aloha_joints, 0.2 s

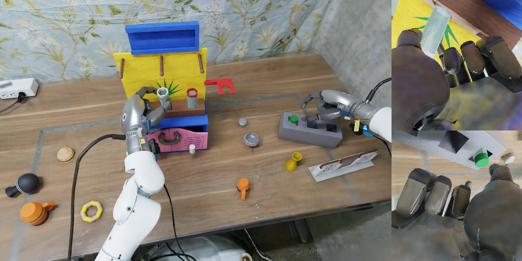R joints -66 -66 2 -81 0 14 18, 567 -450 123, 21 45 -87, -91 42 0, 41, tips -56 -135 236, -55 -187 237, -22 -139 139, -2 -145 133, 13 -153 127. L joints 50 14 34 -113 23 36 25, 630 15 238, 58 -70 -41, 78 63 3, 28, tips -52 151 217, -53 192 218, -21 150 135, -3 156 125, 14 163 110. Camera 108 26 793, 57 -12 -82, -20 -98 0
[0.872, 0.241, 0.586, -1.966, 0.395, 0.633, 0.438, 0.30, -0.052, 0.151, 0.217, -0.053, 0.192, 0.218, -0.021, 0.150, 0.135, -0.003, 0.156, 0.125, 0.014, 0.163, 0.110, -1.153, -1.151, 0.032, -1.421, 0.004, 0.239, 0.314, 0.44, -0.056, -0.135, 0.236, -0.055, -0.187, 0.237, -0.022, -0.139, 0.139, -0.002, -0.145, 0.133, 0.013, -0.153, 0.127]

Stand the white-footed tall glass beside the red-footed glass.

[0.834, 0.246, 0.616, -1.981, 0.425, 0.728, 0.395, 0.00, -0.052, 0.151, 0.217, -0.053, 0.192, 0.218, -0.021, 0.150, 0.135, -0.003, 0.156, 0.126, 0.014, 0.163, 0.110, -1.153, -1.151, 0.032, -1.421, 0.004, 0.239, 0.314, 0.47, -0.056, -0.135, 0.236, -0.055, -0.187, 0.237, -0.022, -0.139, 0.139, -0.002, -0.145, 0.134, 0.013, -0.153, 0.127]
